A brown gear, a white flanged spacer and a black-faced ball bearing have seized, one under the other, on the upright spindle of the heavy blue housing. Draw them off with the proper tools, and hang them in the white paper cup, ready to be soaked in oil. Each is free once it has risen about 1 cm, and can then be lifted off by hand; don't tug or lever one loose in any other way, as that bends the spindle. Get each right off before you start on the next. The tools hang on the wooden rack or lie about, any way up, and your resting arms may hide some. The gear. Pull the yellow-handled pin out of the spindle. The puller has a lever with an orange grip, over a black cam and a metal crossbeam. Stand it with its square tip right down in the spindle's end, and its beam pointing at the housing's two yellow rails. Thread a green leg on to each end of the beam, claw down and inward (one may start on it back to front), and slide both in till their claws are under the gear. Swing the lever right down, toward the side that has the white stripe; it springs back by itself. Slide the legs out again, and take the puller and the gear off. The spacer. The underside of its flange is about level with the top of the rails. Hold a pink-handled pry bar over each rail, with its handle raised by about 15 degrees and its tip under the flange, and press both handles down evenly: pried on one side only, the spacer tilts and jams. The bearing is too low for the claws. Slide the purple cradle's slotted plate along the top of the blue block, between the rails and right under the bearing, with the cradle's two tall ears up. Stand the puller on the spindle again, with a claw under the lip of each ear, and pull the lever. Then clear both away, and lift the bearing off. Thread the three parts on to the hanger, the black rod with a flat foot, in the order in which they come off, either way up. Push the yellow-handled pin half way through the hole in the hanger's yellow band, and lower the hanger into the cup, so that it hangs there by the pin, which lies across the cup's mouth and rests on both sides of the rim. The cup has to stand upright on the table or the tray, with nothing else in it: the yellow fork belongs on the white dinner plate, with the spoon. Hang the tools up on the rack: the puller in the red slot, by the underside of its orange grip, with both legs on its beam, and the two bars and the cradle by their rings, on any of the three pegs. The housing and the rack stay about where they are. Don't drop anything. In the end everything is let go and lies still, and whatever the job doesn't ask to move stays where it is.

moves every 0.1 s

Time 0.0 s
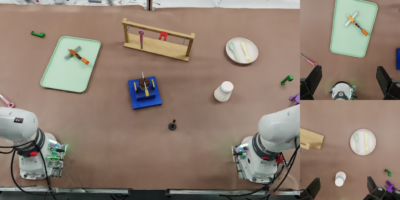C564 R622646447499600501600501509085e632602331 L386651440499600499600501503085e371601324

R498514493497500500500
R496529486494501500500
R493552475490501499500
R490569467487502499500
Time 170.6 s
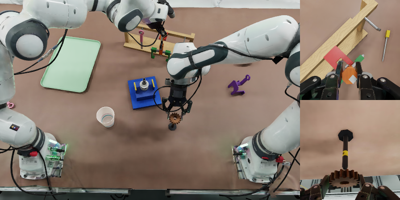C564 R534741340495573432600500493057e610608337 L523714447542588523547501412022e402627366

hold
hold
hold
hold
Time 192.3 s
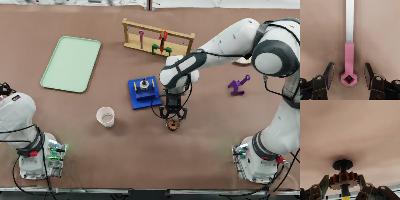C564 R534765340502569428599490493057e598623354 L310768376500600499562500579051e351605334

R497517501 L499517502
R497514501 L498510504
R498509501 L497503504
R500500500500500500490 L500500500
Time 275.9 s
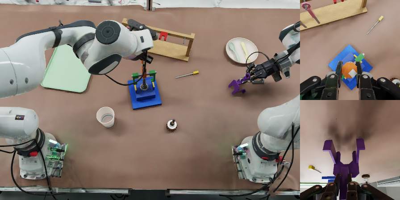C564 R629750400421557478527500404014e648613354 L497690392527587542584501446022e388604296

R494470494495479464490
R491475493496476458490
R491478493496475456490
R484481493503475457490
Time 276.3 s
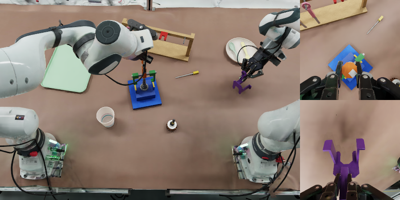C564 R626744399460580456549478416014e637606342 L497690392527587542584501446022e388604296

R478482495508474458490
R463483497518474464490
R451481498526473468490
R441478498532472474490
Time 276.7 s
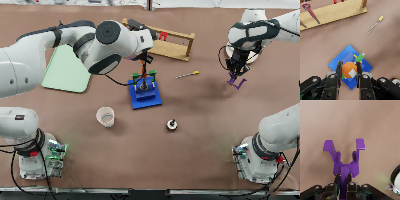C564 R611742399504593464563469429014e629603333 L497690392527587542584501446022e388604296

R437476497536472477490
R436474498538471480490
R436475499538471482490
R435478496537469487490
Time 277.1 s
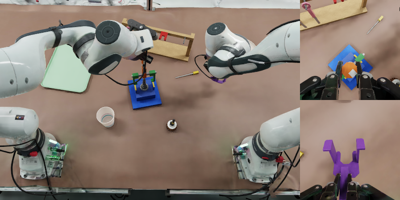C564 R588738398530595503579477444014e624601320 L497690392527587542584501446022e388604296

R434482493536467492490
R435487485532464499490
R437490478530462503490
R443491474526462506490
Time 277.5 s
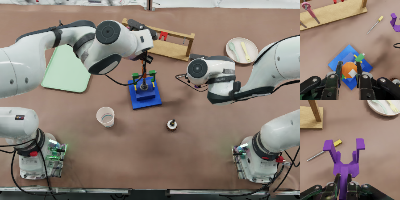C564 R565739391522588542596488474014e621601313 L497690392527587542584501446022e388604296

R446491473525463508490
R454490477522467508490
R459489483519472508490
R468487491516478507490
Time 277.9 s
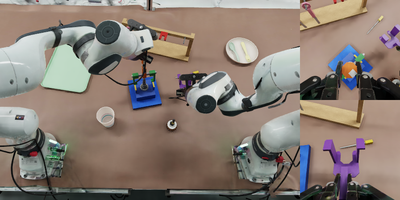C564 R550741381497579561599496509014e620601310 L497690392527587542584501446022e388604296

R473487497513483506490
R482487503509490505490
R489488507506496504490
R493489510505499504490
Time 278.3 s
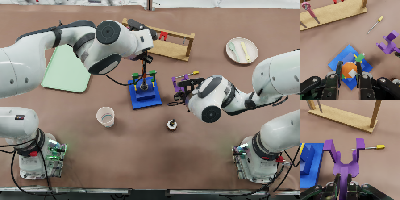C564 R546740378488575565598497521014e619601309 L497690392527587542584501446022e388604296

R495489511504500504490
R495489511504501504490
R495489511504501504490
R495489510504501504490
R495489510504501503490
R495489510504501503490
R495489511504501503490
R496489511504501503490
R496489511504501503490
R496489511504501503490
R496489511504501503490
R496489511504501503490
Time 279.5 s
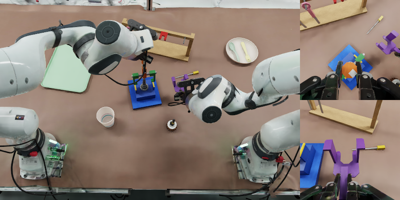C564 R546740378487575565598498522014e619601309 L497690392527587542584501446022e388604296

R495489511504501503490
R495490509503501503490
R496491506503501502490
R497493504502500502490
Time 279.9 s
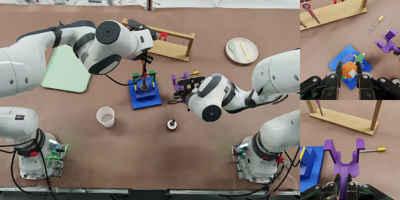C564 R545739380487574566598499521014e619601309 L497690392527587542584501446022e388604296

R498493503
R498493503
R498493503
R498493503
R498493503
R498493503
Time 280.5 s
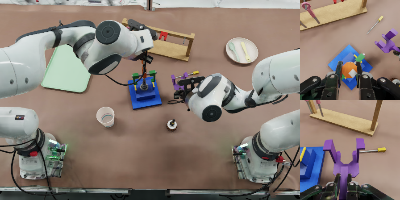C564 R545739380486574566598499521014e619601309 L497690392527587542584501446022e388604296

R499494503
R499495502
R500497501
hold
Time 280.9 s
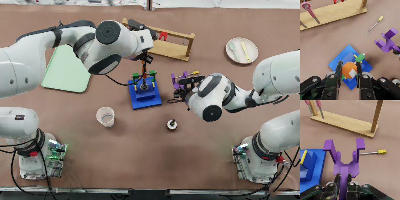C564 R545738381486573567598500521014e620601308 L497690392527587542584501446022e388604296

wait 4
L500501500
L500502501
L500503501
L500504501
L500507501
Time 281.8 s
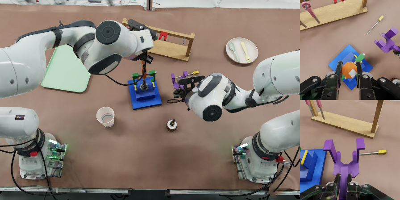C564 R544737381485573567598500521014e620601308 L497690392526587542584501446022e388604296

L500509501501499500490
L500511500
L500513500
L500512500
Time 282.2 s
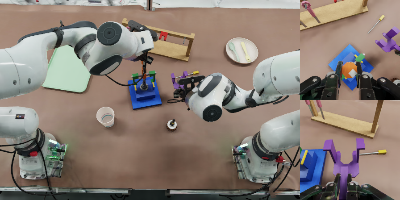C564 R544737381485573567598500521014e620601308 L497692392526587542584502446022e389604296

L500514499
L500515499
L500515499
L500512499
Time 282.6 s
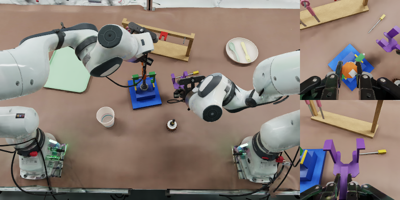C564 R545738381486573567598500521014e620601308 L497694392525587543584502446022e390605296

L500510500
L500508500
L500508500
L500508500
L500508500
L500508500
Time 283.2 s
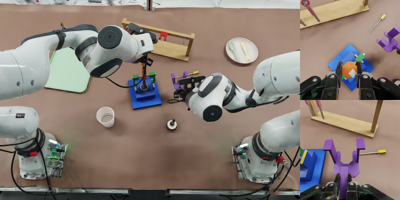C564 R545738381486573567598500521014e620601308 L497695392525587543585502447022e390605296

L501507500
L501505500
L501502500
hold
